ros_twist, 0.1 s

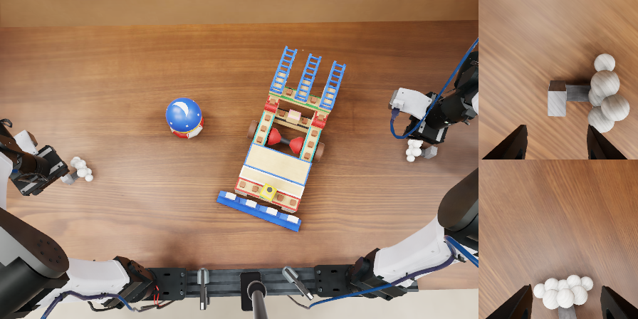R 349 -401 108, 13 4 -99, 89 -45 10, 48. L 253 467 76, 13 11 -99, 64 -77 0, 39. Camera 61 29 780, 30 -1 -95, -2 -100 0

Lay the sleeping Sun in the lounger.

right_twist: {linear: {x: -0.026, y: -0.081, z: -0.030}, angular: {x: 0.10, y: 0.05, z: 0.12}}
right_gripper: {position: 0.048}
left_twist: {linear: {x: 0.000, y: 0.000, z: 0.000}, angular: {x: 0.00, y: 0.00, z: 0.00}}
left_gripper: {position: 0.040}
